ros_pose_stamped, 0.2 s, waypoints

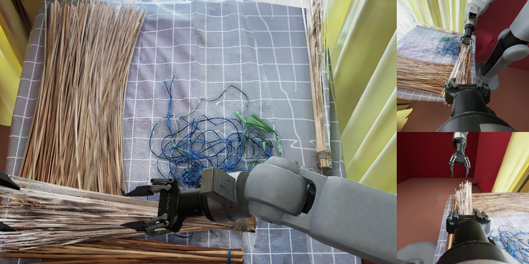R 375 196 107, 5 86 -51, 100 -5 0, 54. L 350 374 180, -4 -58 -81, -98 -13 14, 76. Camera 98 59 995, 44 1 -90, 3 -100 0
right_pose: {position: {x: 0.3745, y: 0.1962, z: 0.1070}, orientation: {x: -0.630, y: -0.599, z: -0.360, w: 0.338}}
right_gripper: {position: 0.0539}
left_pose: {position: {x: 0.3504, y: 0.3737, z: 0.1803}, orientation: {x: 0.730, y: -0.610, z: 0.182, w: 0.248}}
left_gripper: {position: 0.0758}

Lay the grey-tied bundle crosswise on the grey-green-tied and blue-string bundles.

right_pose: {position: {x: 0.3344, y: 0.2093, z: 0.0517}, orientation: {x: -0.603, y: -0.625, z: -0.344, w: 0.357}}
right_gripper: {position: 0.0136}
left_pose: {position: {x: 0.3502, y: 0.3735, z: 0.1802}, orientation: {x: 0.730, y: -0.611, z: 0.183, w: 0.245}}
left_gripper: {position: 0.0762}
